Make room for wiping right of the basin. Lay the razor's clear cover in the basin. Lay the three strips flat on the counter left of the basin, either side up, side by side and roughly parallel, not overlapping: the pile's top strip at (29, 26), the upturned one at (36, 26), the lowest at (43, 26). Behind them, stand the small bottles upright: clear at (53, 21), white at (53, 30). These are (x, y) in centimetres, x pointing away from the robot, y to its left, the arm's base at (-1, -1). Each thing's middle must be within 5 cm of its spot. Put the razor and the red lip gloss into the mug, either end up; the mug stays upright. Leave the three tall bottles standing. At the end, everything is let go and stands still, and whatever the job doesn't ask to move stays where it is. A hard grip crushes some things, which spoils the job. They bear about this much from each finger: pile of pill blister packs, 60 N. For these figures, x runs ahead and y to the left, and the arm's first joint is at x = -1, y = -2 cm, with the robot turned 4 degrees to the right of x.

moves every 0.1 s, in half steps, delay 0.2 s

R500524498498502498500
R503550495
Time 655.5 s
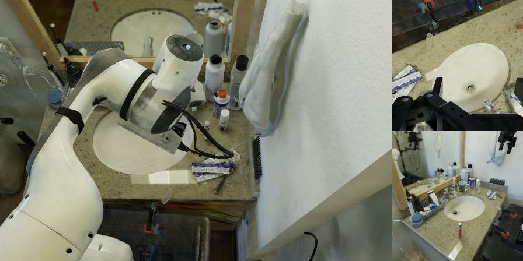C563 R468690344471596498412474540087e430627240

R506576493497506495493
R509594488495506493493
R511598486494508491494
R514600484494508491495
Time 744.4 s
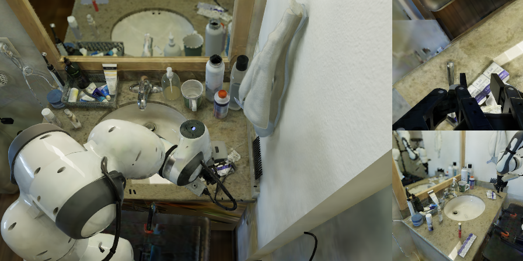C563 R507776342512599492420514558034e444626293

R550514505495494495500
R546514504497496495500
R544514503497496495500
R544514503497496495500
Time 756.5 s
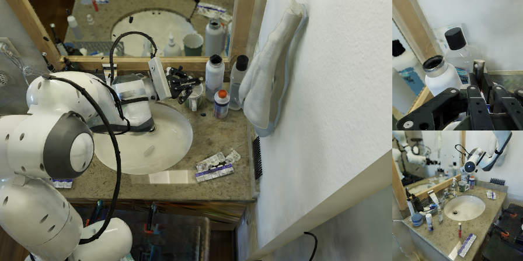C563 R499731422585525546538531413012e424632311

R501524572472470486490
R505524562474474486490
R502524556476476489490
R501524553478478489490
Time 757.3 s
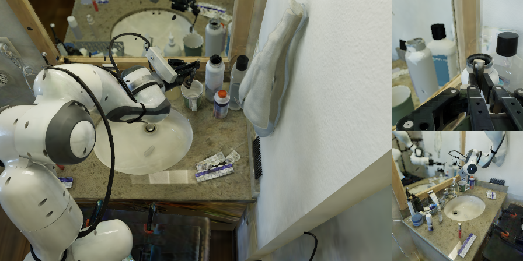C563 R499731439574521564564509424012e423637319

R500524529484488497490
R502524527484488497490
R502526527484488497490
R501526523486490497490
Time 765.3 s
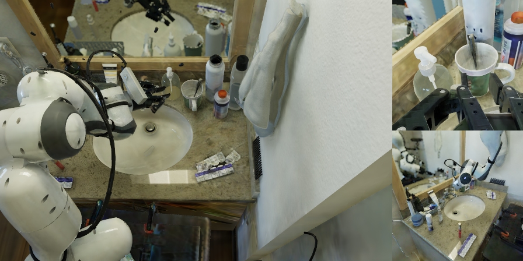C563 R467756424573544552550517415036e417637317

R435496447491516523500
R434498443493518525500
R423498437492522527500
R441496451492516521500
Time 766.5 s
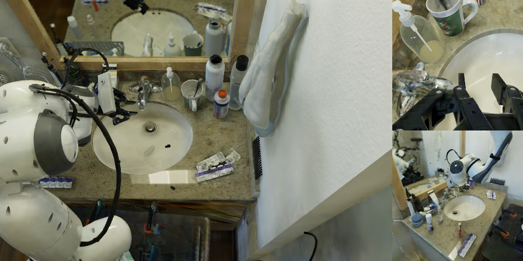C563 R436758405564570530516527405042e418629304

R437494450493516521500
R434496447493518525500
R421496440492520529500
R438494454493514521500
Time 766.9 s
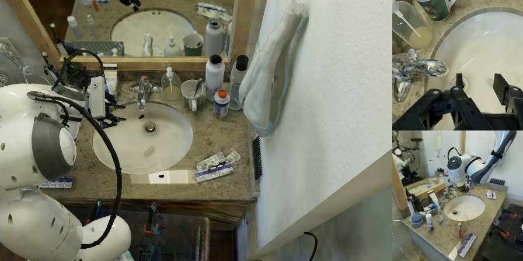C563 R426758399559577524504527404042e418627300

R437494452493514523500
R431496449493518525500
R420498442492522529500
R438496456493514523500
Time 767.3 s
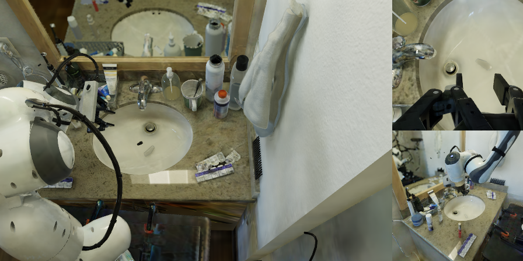C563 R417758392552584518493526404042e418626297

R434494453495514523505
R429496450495518525505
R418498444496522530500
R436496456497516524500
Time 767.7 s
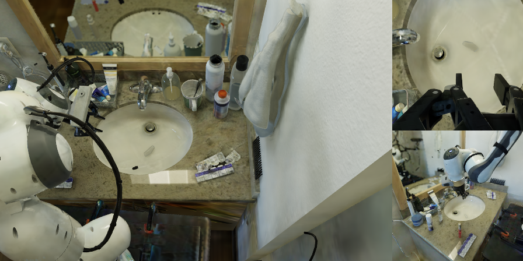C563 R407758386544589513483522404048e418625294

R432496455497518524500
R426496452498522528500
R413498447497524532500
R431498461499518526500
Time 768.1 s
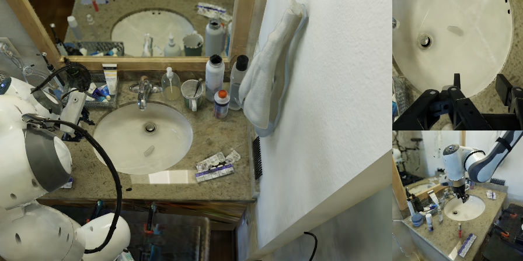C563 R398758380536593508473518406048e419624291

R427498460500518527500
R421498459500522531500
R410500452499526535500
R430498465500520527500
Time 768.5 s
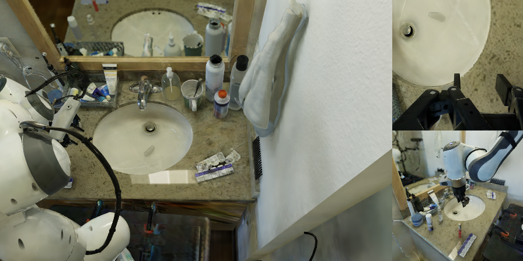C563 R389758375528596504464514408048e419624289

R430496465500518527506
R429496467502520527506
R429496467500520527505
R435496468501518525500
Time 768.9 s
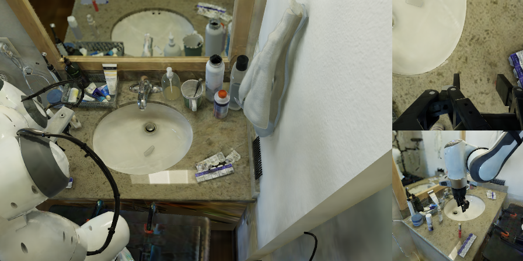C563 R380758369518598501455509411054e420623287

R448496477502514521500
R455496480502514519500
R460496485502512519500
R462494486503512517500
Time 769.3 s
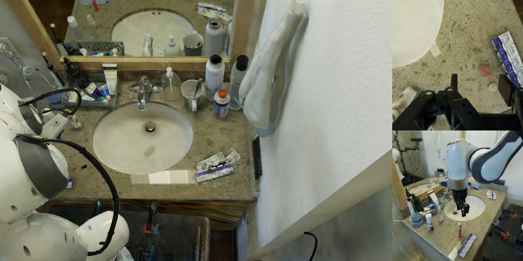C563 R373759365511599500449506414054e420623286

R466494489501510516500
R466494489501510515500
R467494491501510515500
R467494491501510515500
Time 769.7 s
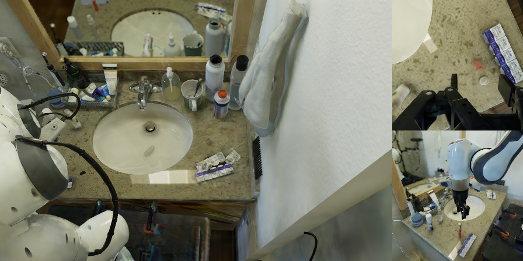C563 R369759363507600499446503416054e420623285

R471494494501508513500
R476494497502508511500
R482494498504506511500
R484494501502506511500
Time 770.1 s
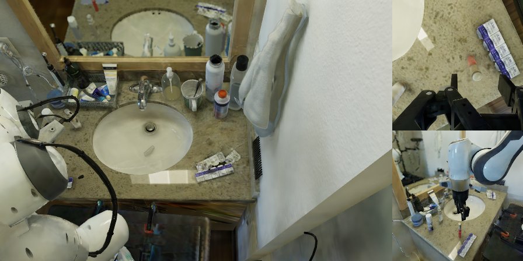C563 R367759362505600499445502417054e420623284

R484494501502506511500
R485494501502506509500
R489496502503504507500
R494498501
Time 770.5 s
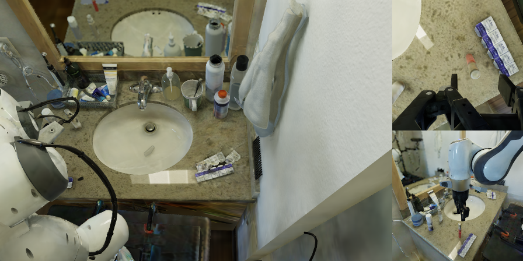C563 R366758361502600499443501418054e420623284

hold
hold
hold
hold
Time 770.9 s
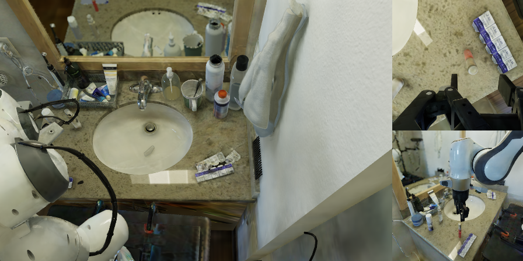C563 R365758361500600500442500418054e421623284

hold
hold
R500526500
R498546500
R498554502
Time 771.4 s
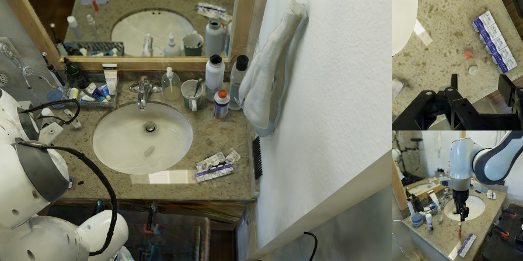C563 R365758361500600501442500418054e420623284

R497562503
R496560507
R496554507
R496548507
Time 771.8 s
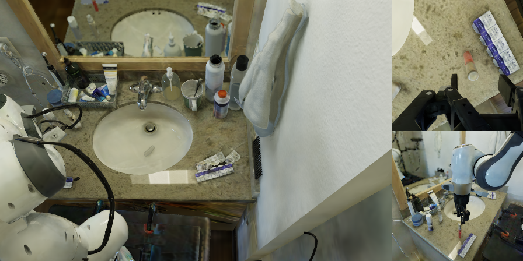C563 R365764361500600501442501419054e418623287

R494540507
R494534507
R494532507
R496530507
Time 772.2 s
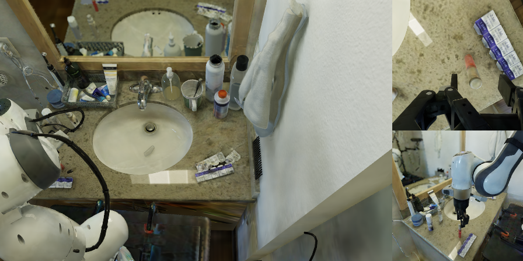C563 R365769361500600501441501419054e415625290

R496532507
R496528507
R497524505
R495518505498494500500
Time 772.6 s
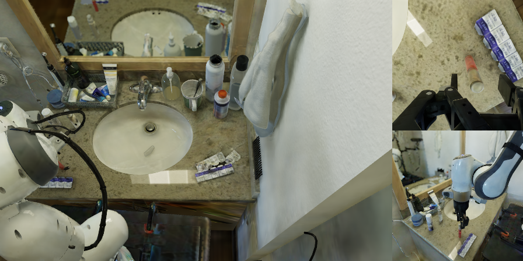C563 R365772361500600501441501420054e413625292

R495514505498494500500
R494512507498494500500
R494512507
R494512507
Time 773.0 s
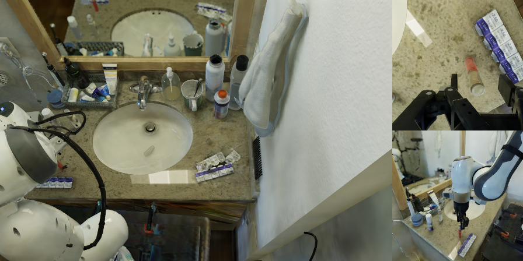C563 R365773361500600501441501419054e413626292

R494508507
R494506507
R495502505
hold
